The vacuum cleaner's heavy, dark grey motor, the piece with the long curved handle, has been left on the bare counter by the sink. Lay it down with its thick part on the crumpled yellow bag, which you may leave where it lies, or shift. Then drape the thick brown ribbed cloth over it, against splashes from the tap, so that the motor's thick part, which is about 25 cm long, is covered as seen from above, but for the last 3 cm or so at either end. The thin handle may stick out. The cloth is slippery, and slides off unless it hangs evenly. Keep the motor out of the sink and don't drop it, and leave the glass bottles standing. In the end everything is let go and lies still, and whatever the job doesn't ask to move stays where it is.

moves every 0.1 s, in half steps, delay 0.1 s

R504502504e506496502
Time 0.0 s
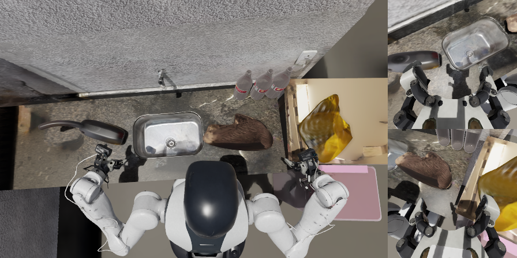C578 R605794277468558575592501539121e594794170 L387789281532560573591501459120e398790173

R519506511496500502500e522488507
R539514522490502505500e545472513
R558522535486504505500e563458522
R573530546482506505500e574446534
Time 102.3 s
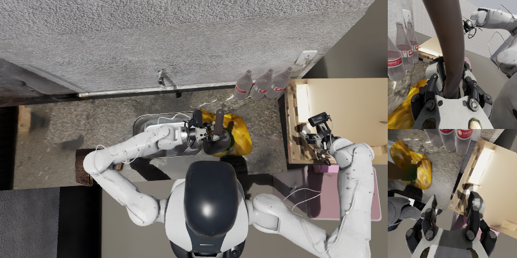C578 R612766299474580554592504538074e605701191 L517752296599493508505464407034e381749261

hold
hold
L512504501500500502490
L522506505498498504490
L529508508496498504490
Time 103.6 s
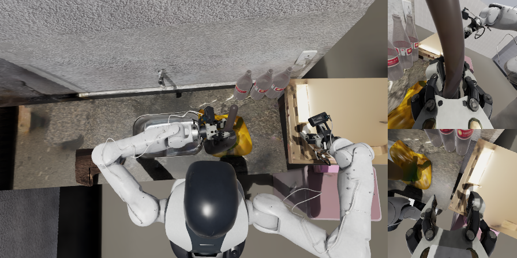C578 R612766299474580554592504538074e605701191 L529755301599500512511460409034e390748270

L528514506496500506490
L528516506496500506490
L529516508496498506490
L527516508496498506490
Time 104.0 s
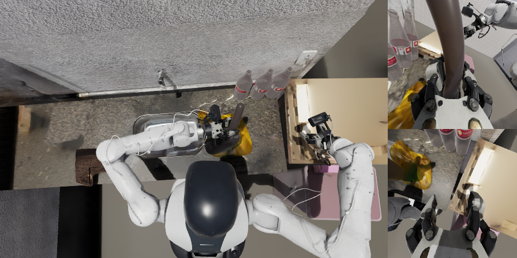C578 R612766299474580554592504538074e605701191 L534756302599504512513458410034e394748273

L522516505496498506490
L522518505496498506490
L524520507496498506490
L526522506496500506490
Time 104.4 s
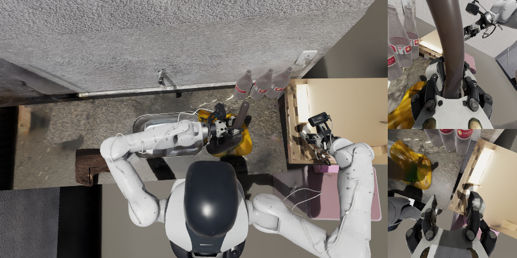C578 R612766299474580554592504538074e605701191 L539758304599507514516457411034e399748276

L526524506496500508490
L526524506496498508490
L526526506496498508490
L526526506496498508490
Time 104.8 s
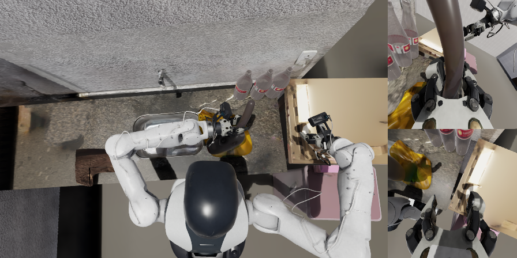C578 R612766299474580554592504538074e605701191 L544760306598511515518457412034e404747279

L520524507496498506490
L520526505496498506490
L522528507496498508490
L524530505496498508490
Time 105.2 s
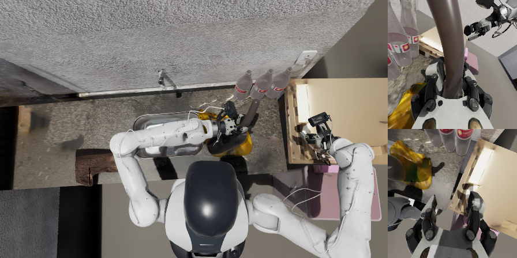C578 R612766299474580554592504538074e605701191 L548763307598515516521456413034e409747281

L522532505496498508490
L522532505496498508490
L524534507497498510490
L524534507497500510490
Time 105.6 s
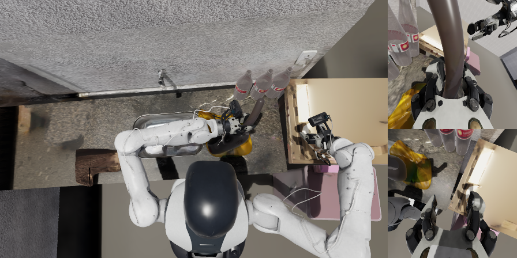C578 R612766299474580554592504538074e605701191 L553766309597519517524456414034e414747283

L518530505496500508490
L516532505496498508490
L518534505496498508490
L520536505498498508490
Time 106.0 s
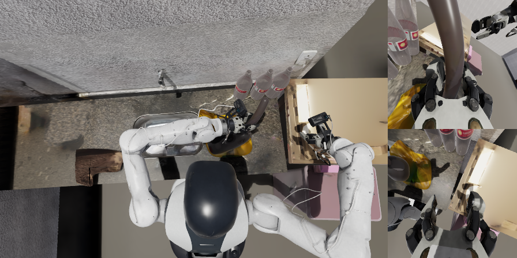C578 R612766299474580554592504538074e605701191 L557769310596523518526455415034e419747284

L520538505498498508490
L518538505497498510490
L518538507497498510490
L518538507497498510490
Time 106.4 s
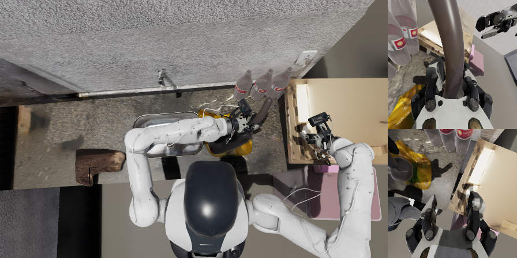C578 R612766299474580554592504538074e605701191 L562773312595526519529456415034e424748285

L514536505496498508490
L514536505496498508490
L516538505499498510490
L516540505499498510490
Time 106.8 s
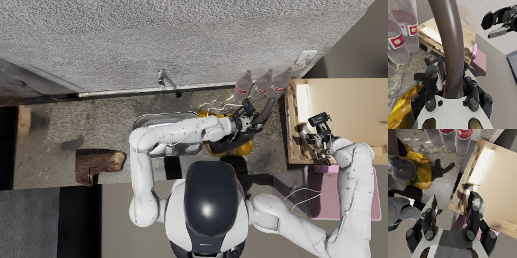C578 R612766299474580554592504538074e605701191 L566776313593530520532456416034e429748286

L516540505497498510490
L516542507497496510490
L516542505497498510490
L516540503497498510490
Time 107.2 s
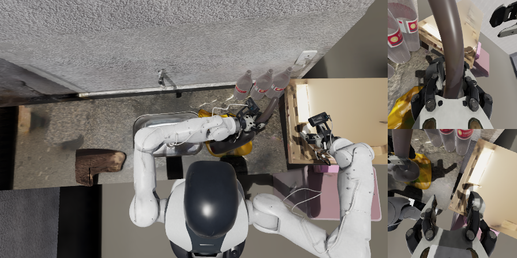C578 R612766299474580554592504538074e605701191 L569781315591535521535456417034e434748286

L512536503498498508490
L512536501498498508490
L514540503497498510490
L514542503497498510490
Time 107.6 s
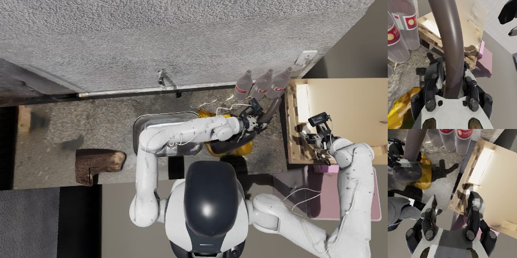C578 R612766299474580554592504538074e605701191 L573785316590539522538457418034e439749286

L514542503497498510490
L514542503497498510490
L514540503499498510490
L514540503499498510490
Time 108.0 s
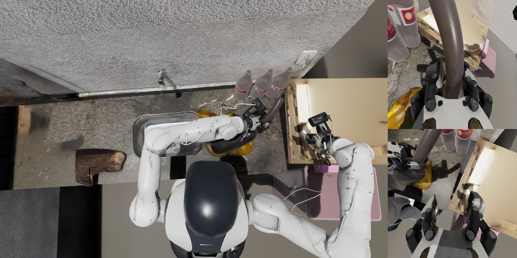C578 R612766299474580554592504538074e605701191 L576790317587543522541458419034e444749285

L512536501499498510490
L508534502497498510490
L508534502496498508490
L508532502498498508490
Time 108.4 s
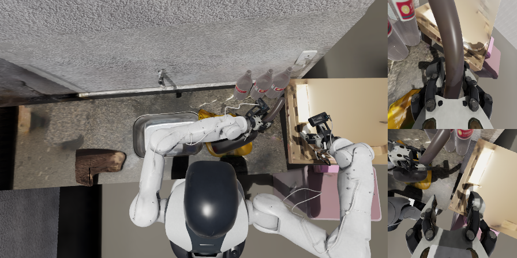C578 R612766299474580554592504538074e605701191 L579794318585548523544460420034e449750285

L508530500498498508490
L506528498498500508490
L506526498498500506490
L504526498498500506490
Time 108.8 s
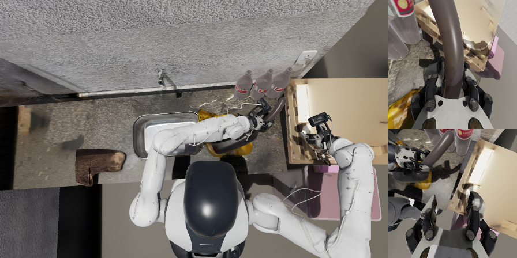C578 R612766299474580554592504538074e605701191 L581797319583551524547461421034e452750284

L504524498498498506490
L504524498
L504524498
L504522496498500506490
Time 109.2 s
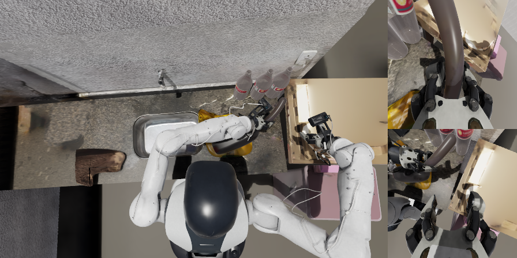C578 R612766299474580554592504538074e605701191 L582799320582552525548462421034e455750283

L502522496498500506490
L502522498
L502522498498500506490
L502522498498500506490
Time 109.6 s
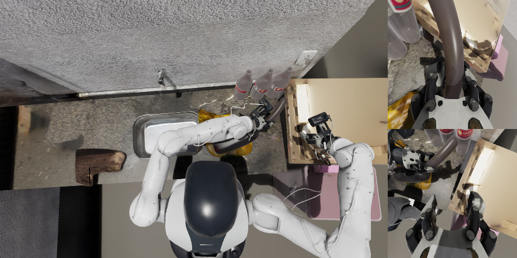C578 R612766299474580554592504538074e605701191 L583801320581554525549462422034e457751283

L502522498
L502522498498500506490
L500522498
L500522498e508514496
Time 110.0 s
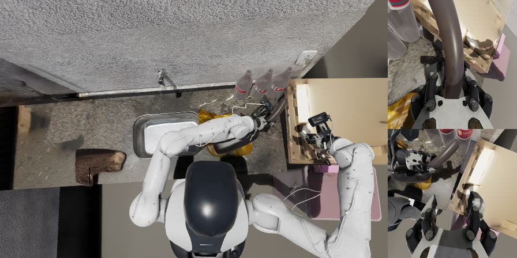C578 R612766299474580554592504538074e605701191 L584802320580555524550463422034e459751282

L500518498
L498516498
L496514498
L496514498
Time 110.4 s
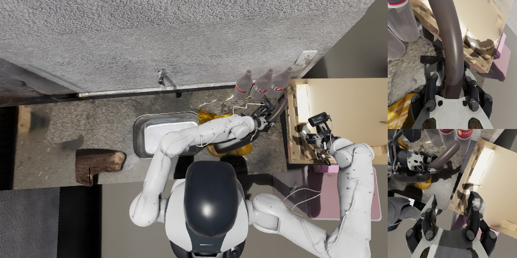C578 R612766299474580554592504538074e605701191 L584803320579556524550463422034e459752282

L496514498
L496514498
L496512498
L496510498
L496510498
L496510500500498504540
L496508500500498504540
L498506498500500502540
L500498500500500500540
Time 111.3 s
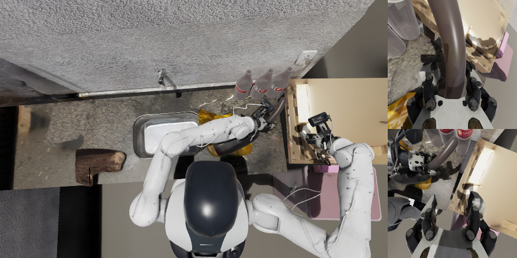C578 R612766299474580554592504538074e605701191 L584805320578557525551464422065e460752281

L500498500500500500529
L500498500500500500516
hold
hold
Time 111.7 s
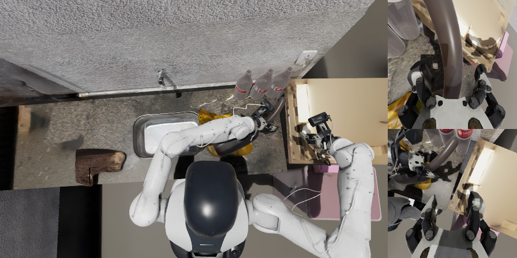C578 R612766299474580554592504538074e605701191 L584805320578557525551463422100e459752282

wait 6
L474460494
L447420485
L439390484
L443390477
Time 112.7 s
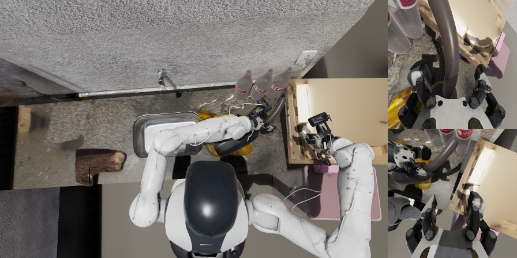C578 R612766299474580554592504538074e605701191 L577795318578558525552463423100e451747284

L445390479
L443390481
L445390481
L445390481
